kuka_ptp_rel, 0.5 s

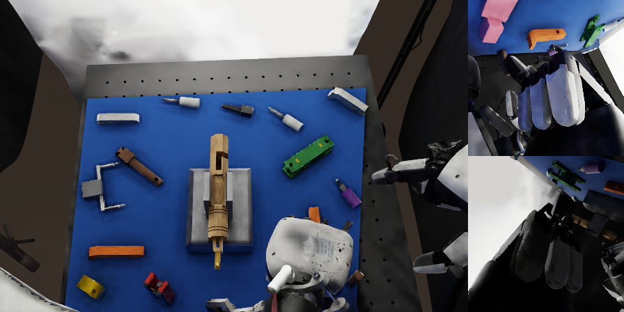R joints -73 -47 65 -3 72 -25, 389 -211 80, -21 88 -43, -90 -34 -25, 97, tips 41 137 67, 44 10 77, 27 75 4, 40 74 -11, 54 71 -26. L joints 24 -98 41 87 76 -41, 294 -96 48, -20 -63 -75, 96 -29 -2, 32, tips 29 -104 72, 28 -49 75, 13 -73 13, 26 -76 -3, 41 -77 -15. Camera 174 17 684, 46 -1 -89, -2 -100 0

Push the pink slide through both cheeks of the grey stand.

L: PTP_REL {A1 2.79, A2 -0.19, A3 2.26, A4 3.20, A5 -2.15, A6 -1.39}
L: GRIP(30.9)
